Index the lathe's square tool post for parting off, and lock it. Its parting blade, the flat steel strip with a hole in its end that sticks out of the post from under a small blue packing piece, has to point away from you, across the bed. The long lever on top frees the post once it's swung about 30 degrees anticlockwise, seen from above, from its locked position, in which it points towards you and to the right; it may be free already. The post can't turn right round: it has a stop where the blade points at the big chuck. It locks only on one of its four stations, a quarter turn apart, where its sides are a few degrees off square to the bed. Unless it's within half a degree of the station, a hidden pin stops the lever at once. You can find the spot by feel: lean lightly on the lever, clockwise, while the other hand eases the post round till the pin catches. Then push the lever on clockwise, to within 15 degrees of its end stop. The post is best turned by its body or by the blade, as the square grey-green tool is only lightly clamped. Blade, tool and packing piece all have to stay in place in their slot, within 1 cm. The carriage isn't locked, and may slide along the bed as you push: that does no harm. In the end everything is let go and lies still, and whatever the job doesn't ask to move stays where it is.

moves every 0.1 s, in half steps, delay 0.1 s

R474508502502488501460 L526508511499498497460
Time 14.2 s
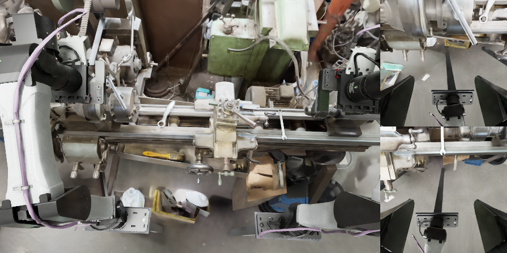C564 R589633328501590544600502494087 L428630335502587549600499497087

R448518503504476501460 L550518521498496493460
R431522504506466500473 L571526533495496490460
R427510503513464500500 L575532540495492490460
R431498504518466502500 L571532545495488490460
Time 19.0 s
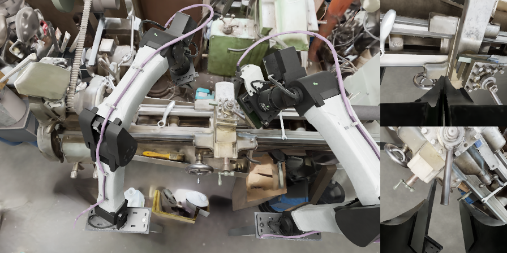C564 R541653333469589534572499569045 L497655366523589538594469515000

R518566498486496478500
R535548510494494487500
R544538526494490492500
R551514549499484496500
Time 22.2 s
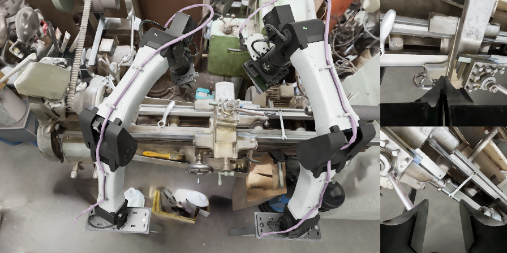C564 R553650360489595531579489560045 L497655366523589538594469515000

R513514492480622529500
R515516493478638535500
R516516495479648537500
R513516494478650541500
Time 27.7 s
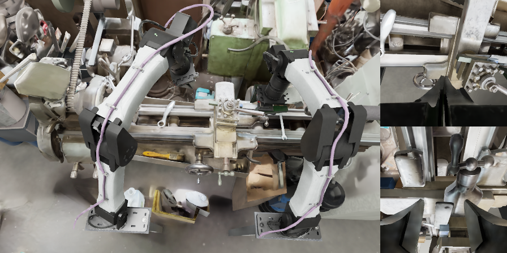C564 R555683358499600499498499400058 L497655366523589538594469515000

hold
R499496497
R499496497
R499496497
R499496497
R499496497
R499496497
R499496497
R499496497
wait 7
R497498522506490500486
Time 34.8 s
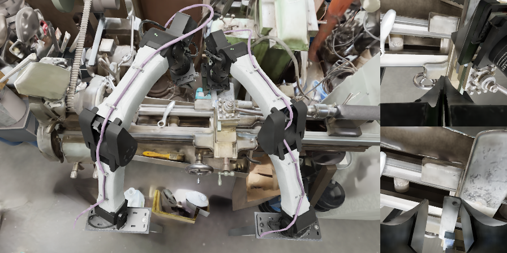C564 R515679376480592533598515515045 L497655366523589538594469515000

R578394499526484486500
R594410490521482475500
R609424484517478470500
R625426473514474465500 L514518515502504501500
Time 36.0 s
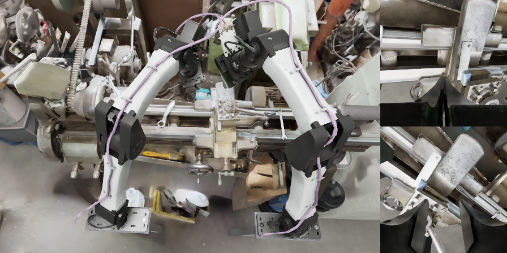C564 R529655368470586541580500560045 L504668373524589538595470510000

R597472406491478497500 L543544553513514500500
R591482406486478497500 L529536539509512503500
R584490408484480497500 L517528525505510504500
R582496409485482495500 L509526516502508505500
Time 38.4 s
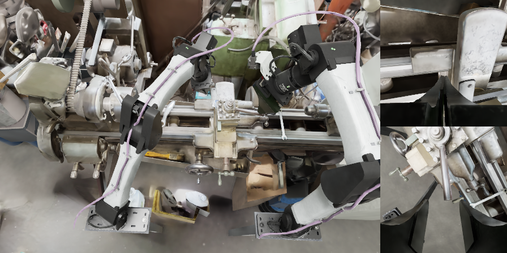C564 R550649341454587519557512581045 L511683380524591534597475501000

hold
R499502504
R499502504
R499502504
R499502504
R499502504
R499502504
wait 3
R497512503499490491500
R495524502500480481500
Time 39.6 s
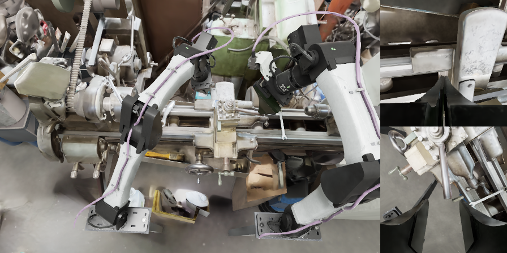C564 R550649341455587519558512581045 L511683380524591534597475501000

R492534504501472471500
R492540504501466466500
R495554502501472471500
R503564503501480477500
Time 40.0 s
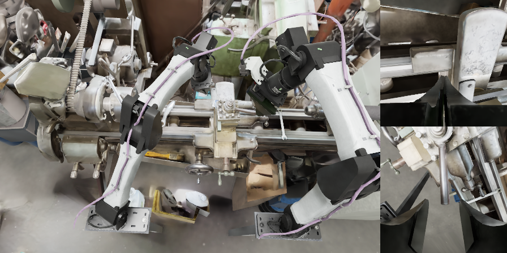C564 R549653341461591516550506586045 L511683380523591534597475501000

R505554504501488485500
R501538511507492492500
R493524515512494496500
R489518502510498497500
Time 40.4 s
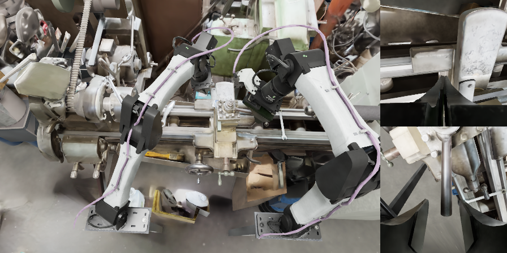C564 R550661339468594509545506589045 L511683380523591534597475501000

R483502494511498498500
R482488492513500498500 L508500501501498498500
R482480490515502499500 L515498501501498496500
R487478489513504500500 L519500500502496494500
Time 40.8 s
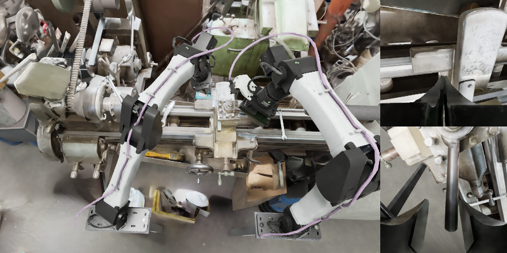C564 R549666338470595508544506590045 L511683380523591534597475501000

R489482490511506499500 L523500500502496494500
R487484489509506499500 L525498502504496493500
R486484485508506501500 L526500505505496491500
R484484484508504501500 L523500508505496491500
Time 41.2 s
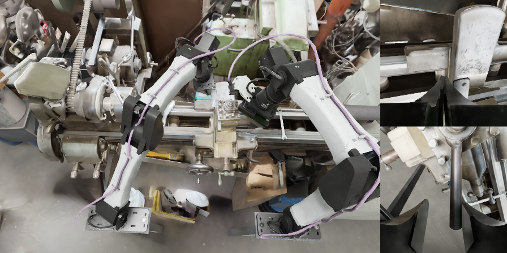C564 R548666337471595512545503589045 L513683379524591534597474502000

R484482484505502504500 L516500508504496493500
R484482484 L515500505504496493500
R485482482 L515500505504498493500
R485482482 L515498505504498493500
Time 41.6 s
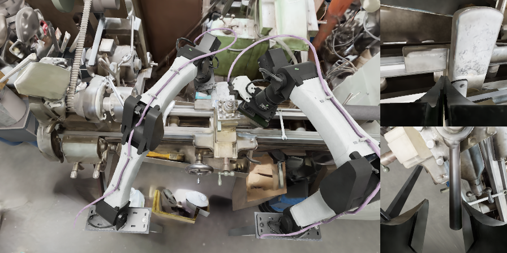C564 R548666338472595515547500588045 L514684379524591535596474503000

R485482482 L515494505504498493500
R485482482 L515490505504498493500
R486484485 L515488505504500493500
R490490486 L514486503504500493500
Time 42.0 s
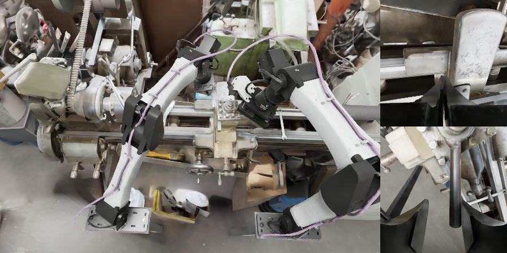C564 R548665337472595516547499588045 L514685379523591535596474504000

R491496489 L514486503504500493500
R494498487 L514484503504502493500
R494498487 L515480501503502492500
R493498489 L515480501503502492500
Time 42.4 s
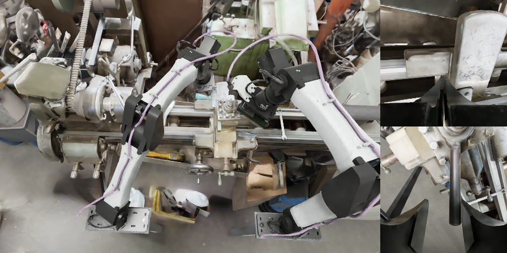C564 R547664337472594518547498588045 L513686380522591536597475505000

R494498487 L515478501503502492500
R492498487 L519480500504502493500
R492498487 L525480502505504491500
R493498485 L527480501505504491500
R491498484 L533480503506504489500
R491498484 L537480502506504489500
R491498484 L542480502508504488500
R491498484 L546480503509504486500
R491498484 L550480502509504486500
R491498484 L552480503510504484500
R491498484 L556480502510504484500
R491498484 L561480502510506484500
R491498484 L563480500510506482500
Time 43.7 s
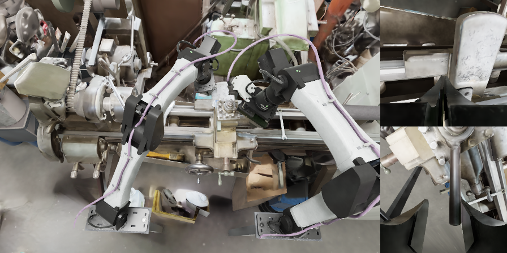C564 R547664337472594518547498588045 L514686380522590536596474505000

R491498484 L567480502512506483500
R491498484 L571480501513506481500
R491498484 L574480500511506480500
R491498484 L577482499511506480500
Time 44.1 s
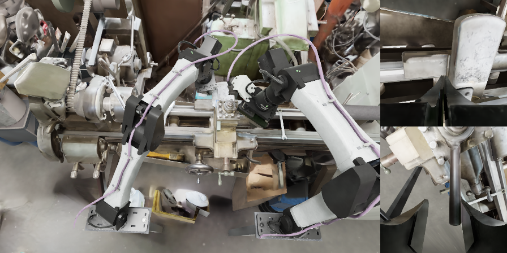C564 R547664337472594518548498588045 L515686381522590538596474505000

R491498484 L577482497509508480500
R491498484 L580482495510508478500
R491498484 L584482495510510478500
R491498484495498502500 L588482496510510476500
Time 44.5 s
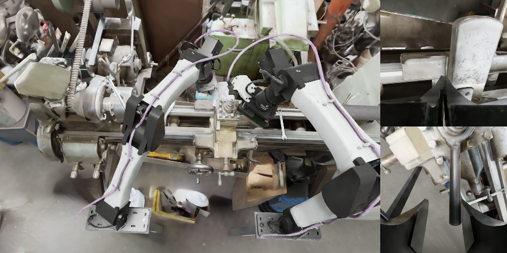C564 R547664337472594518548498588045 L515686381522589540596474505000

R491498484495498502500 L589482494510510476500
R491498484495498502500 L591484493510510476500
R491498484495498502500 L590486490508510475500
R490498486494498504500 L585490485505512479500
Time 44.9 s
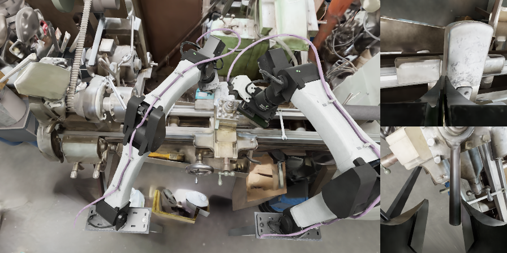C564 R547664337472594518548497588045 L518685383524587543596472504000

R492500487494498504500 L585490485505512479500
R492500487495498502500 L583490486505512479500
R491500489494498504500 L583490486505512479500
R491500489494498504500 L581490485503512478500
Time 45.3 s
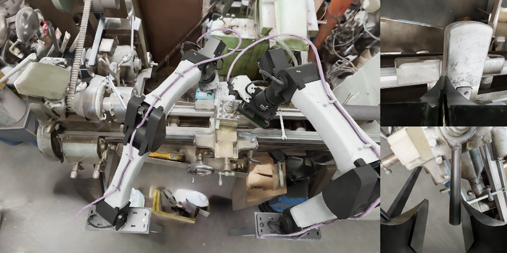C564 R547664337472594518548497588045 L518685383524587543596472504000

R489500488494496504500 L581492485503512478500
R489500488494496504500 L579492485503512478500
R489500488496496505500 L579492485503512478500
R489500490496496505500 L577492484503512478500
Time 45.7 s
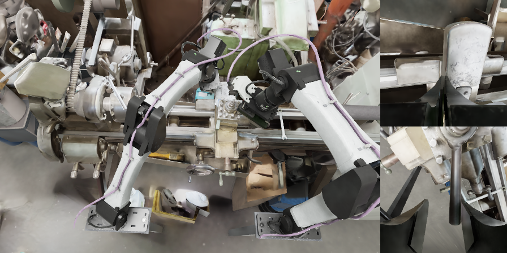C564 R548664337473595518548497587045 L519685383524587544596471504000

R489500490496496505500 L577492484503512480500
R487500489496496507500 L577492484503512480500
R487500489496496507500 L575492483503512480500
R487500489496496507500 L575492483503512480500
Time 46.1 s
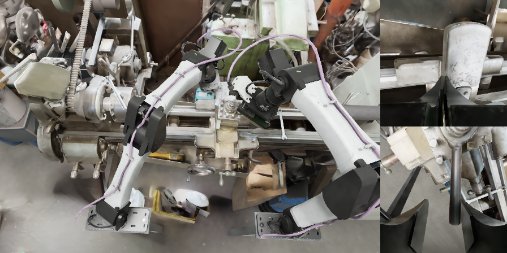C564 R548664336473595518549497587045 L519685383525586544596471504000

R487500489496496507500 L573492483503512480500
R486500491496496507500 L573492483503512480500
R486500491496496507500 L573494483503512480500
R486500491496496507500 L573492483503512480500
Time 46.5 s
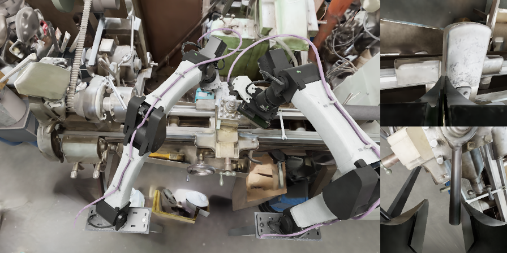C564 R548664336473595518549497587045 L519685383525586544596471504000

R486500491496496507500 L573492483503512480500
R486500491496496507500 L573492483503512480500
R486500491496496507500 L573494483503512480500
R486500491496496507500 L573492483503512480500
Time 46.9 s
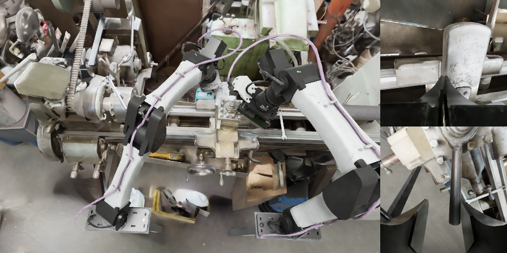C564 R548664336473595518549497587045 L519685383525586544596471504000

R486500491496494507500 L573492483503512480500
R486500491496494507500 L573492483503512480500
R486500491496494507500 L572492482502512482500
R486500491496494507500 L572492482502512482500
R476500483498510506500 L563492483503512480500
R468500476499524504500 L554492485503512480500
R453500471501536503500 L545494486500512481500
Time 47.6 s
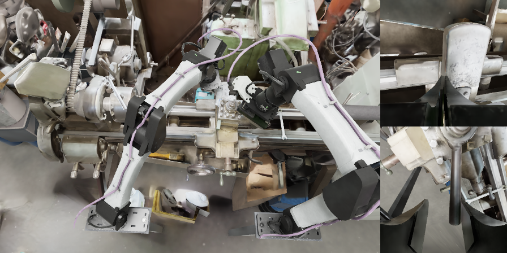C564 R547664336474595519551496586045 L519685383525586545595470503000

R444500472502542501500 L534494486499512483500
R443500483504544501500 L528494486499512483500
R443502493505542504500 L522494486497512484500
R451502502505536504500 L515494486496512486500
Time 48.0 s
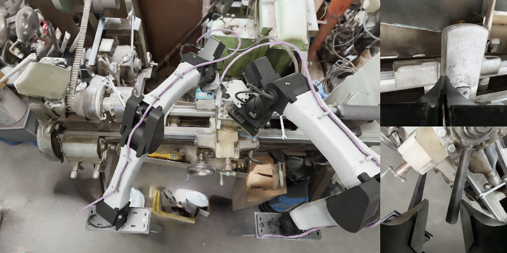C564 R541663330482595524566494575045 L520684383528584546595468502000

R457502509507530504500 L515494486496510488500
R461502514508524503500 L515494486497510490500
R464502517508520503500 L515494486496510492500
R463502517506516502500 L515494486496510492500
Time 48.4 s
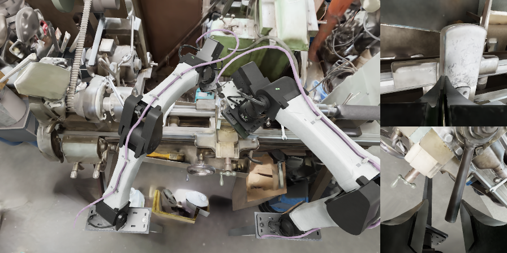C564 R538663328488595528576491564045 L520684383530583546594465502000

R458504517505512504500 L515494486496510492500
R454504516503510503500 L515494486496510492500
R454504518502506505500 L515494486496510492500
R454504518501502509500 L515494486496510492500
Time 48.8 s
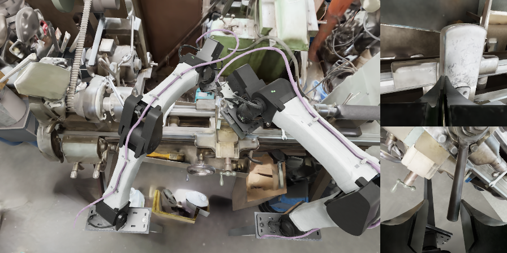C564 R538663328494595532580486558045 L520684383530583546594465502000

R454504516501498511500 L515494486496510492500
R454504516498498512500 L515494486496510492500
R454504516498496512500 L515494486496510492500
R454504516498496512500 L515494486496510492500
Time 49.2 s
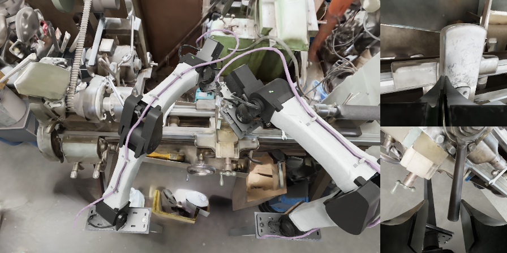C564 R538663328496595532582485556045 L520684383530583546594465502000

R454504516500494513500 L515494486496510492500
R454504516500494513500 L515494486496510492500
R473498518497492514540 L487488489493510502540
R494490519497490516540 L456482493490510509540
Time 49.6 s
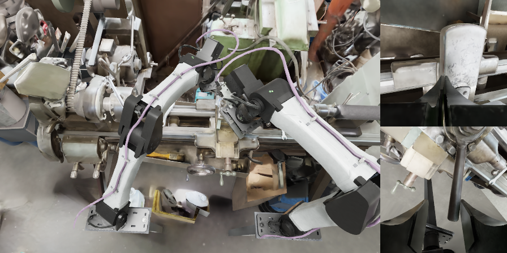C564 R538663328496595532582485556045 L520684383530583546594465502000

R512486525500490513527 L451476494490512511540
R531450532506492506500 L448444478492512512540
R540414533510494501500 L422434463488510517540
R556392528511500498500 L414410441489508513528
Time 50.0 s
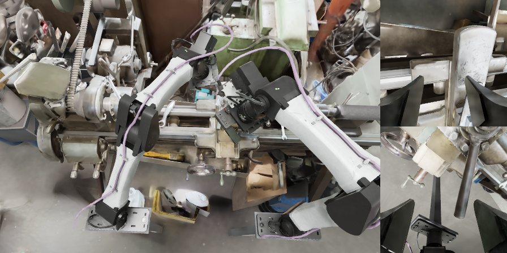C564 R536662326486596526580496559086 L513681385526585545595470501059

R579392523510508495500 L416376425492508510509
R573436516504510489500 L422400438494506511500
R581462511500512487500 L413434439489502515500
R582476513501512485500 L412478441480500521500
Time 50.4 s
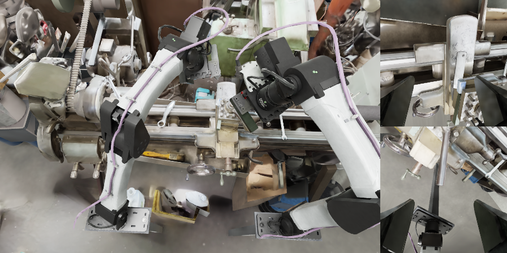C564 R543644326484594530583497556086 L508660378531582548594466497086

R588474521505516487500 L407496443477500524500
R582470526508514488500 L408494448477498524500
R567474527510510489500 L411484451482500521500
R556480528510506489500 L418482455485500520500
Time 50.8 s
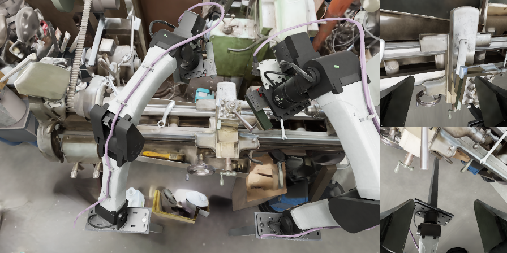C564 R553641325488595529587496549086 L504656374529584545595468499086

R550484528510506491500 L425480460487500519500
R545484530510504491500 L427482465488500517500
R542484531510504491500 L431484468488500517500
R538484532510502491500 L432488470488500517500
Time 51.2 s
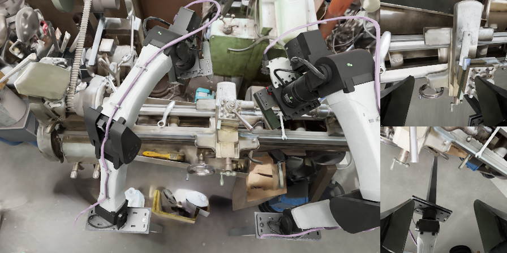C564 R558639325490595529589496546086 L500652371528585544595469499086

R536488531510502491500 L434488471488500517500
R538490532510504491500 L434488469488500517500
R537490534510504491500 L434488469489500515500
R533490532510502491500 L438494472490500516500
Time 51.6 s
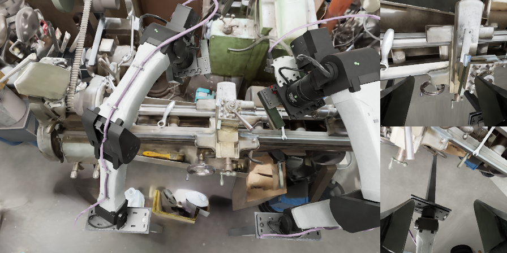C564 R560638324491595529590495544086 L499650370528585544595469499086

R527490532510500491500 L439498473490500516500
R524492534510500491500 L443504476488500517500
R524494534510500491500 L444512477488500517500
R524494534510500491500 L444516479486500516500
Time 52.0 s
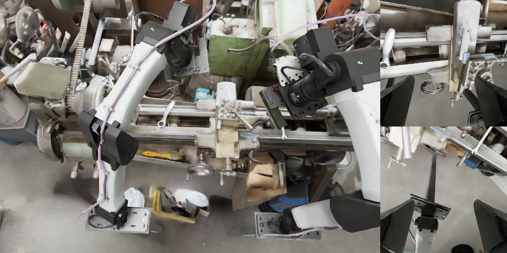C564 R561638324491595529590495544086 L498647369528585545595469499086

R521498530507500492500 L446514479488500517500
R514502526504500493500 L450514479488498517500
R509506522502500494500 L465510478489500513500
R506508519 L477508480490500509500
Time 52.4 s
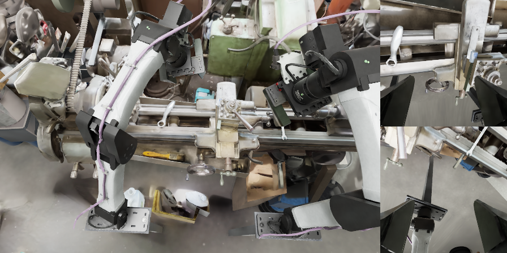C564 R563636326492595532589493544086 L494649368525587543596472500086

R503506516 L486502485494500506500
R501502509 L490498492
R501500504 L494496500
L497498503
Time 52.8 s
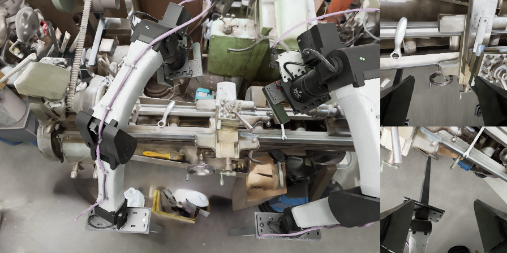C564 R563637328494595532589491544086 L492649366523589539597475500086

L498500506
L501500504
L501500504
hold
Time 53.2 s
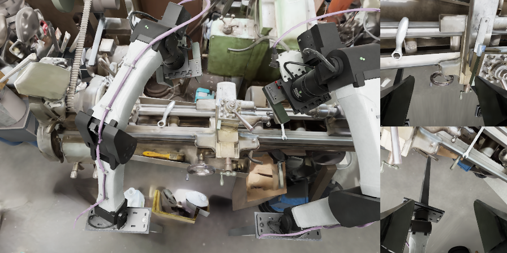C564 R563637328494594532589491544086 L491649366523589539597475500086

hold
hold
hold
hold
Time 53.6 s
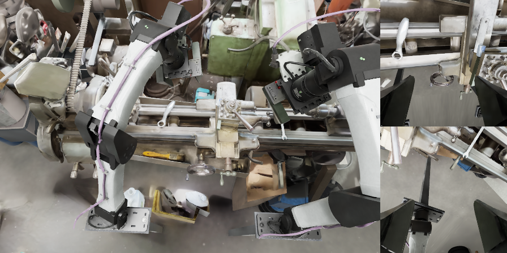C564 R563637328494594532589491544086 L491649366523589539597476500086

hold
hold
hold
hold
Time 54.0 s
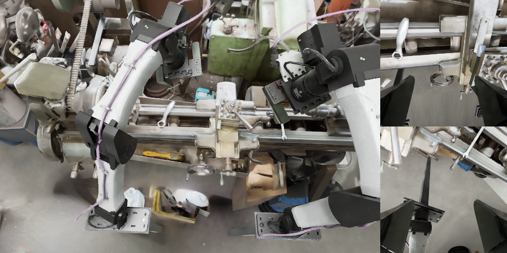C564 R563637328494594532589491544086 L491649366523589539597476500086

hold
hold
hold
hold
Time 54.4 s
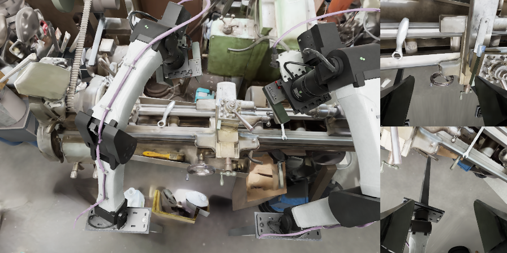C564 R563637328494594532589491544086 L491649366523589539597476500086

done
